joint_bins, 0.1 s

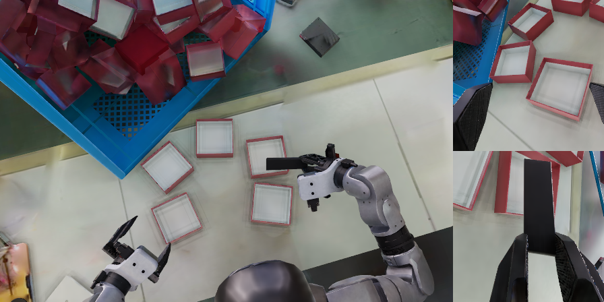R joints -3 -45 -12 -27 -21 5 68, 267 -183 102, 55 41 -73, 80 -1 60, 18. L joints 49 70 29 -42 -33 0 -25, 203 158 139, 65 -59 -48, -76 -54 -37, 81. Camera 105 34 964, 26 -7 -96, -26 -96 0

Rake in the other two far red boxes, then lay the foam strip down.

135 133 122 125 132 136 128 0 128 128 128 128 128 128 128 255
